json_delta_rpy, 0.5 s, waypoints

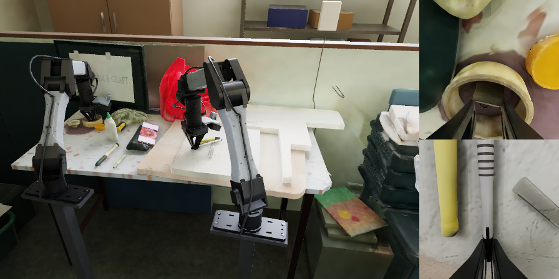R 293 -71 63, -3 -3 -100, -74 -67 5, 9. L 471 477 28, 10 3 -100, -93 -34 -10, 30. Camera -603 -332 630, 84 19 -50, 23 -97 1

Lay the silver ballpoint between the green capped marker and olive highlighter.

{"right": {"position": {"x": 6.8, "y": 10.1, "z": 39.8}, "rotation": {"roll": 3.2, "pitch": -3.4, "yaw": -0.8}, "grip": 0.04}, "left": {"position": {"x": 0.0, "y": -0.1, "z": -0.1}, "rotation": {"roll": 0.1, "pitch": 0.0, "yaw": -0.1}, "grip": 0.20}}
